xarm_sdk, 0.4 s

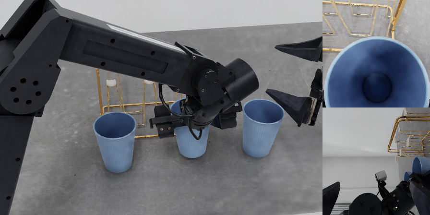R 210 -203 233, 62 78 -1, -1 0 -100, 86. L 257 -68 90, 63 -4 -78, 2 -100 6, 75. Camera -340 74 598, 79 -11 -61, -13 -99 0
right.set_servo_cartesian([209.6, -203.0, 233.1, -90.3, 0.6, -38.6])
right.set_gripper_position(837)
left.set_servo_cartesian([256.8, -67.6, 90.0, 175.2, -38.9, 4.0])
left.set_gripper_position(722)

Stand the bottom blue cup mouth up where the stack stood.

right.set_servo_cartesian([209.6, -203.1, 233.1, -90.3, 0.5, -38.6])
right.set_gripper_position(850)
left.set_servo_cartesian([258.0, -64.9, 75.1, 181.1, -40.1, 0.8])
left.set_gripper_position(331)
